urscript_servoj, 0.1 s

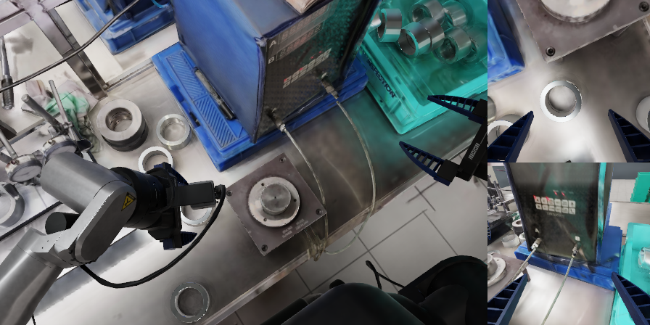R joints 54 -34 -57 -123 44 -57 19, 236 -416 231, 89 36 -27, 37 -93 -3, 102. L joints -88 49 -72 -92 -75 -73 -37, 359 7 112, -14 -33 -93, -91 40 0, 91. Camera 182 -7 923, 23 -15 -96, -55 -83 0
servoj([0.9426, -0.5920, -0.9881, -2.1404, 0.7621, -0.9932, 0.3271]) # right
rq_move(0) # right
servoj([-1.5350, 0.8466, -1.2486, -1.6045, -1.3093, -1.2742, -0.6411]) # left
rq_move(29) # left

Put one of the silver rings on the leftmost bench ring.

servoj([-1.5281, 0.8316, -1.2820, -1.5818, -1.3053, -1.2379, -0.6215]) # left
rq_move(24) # left
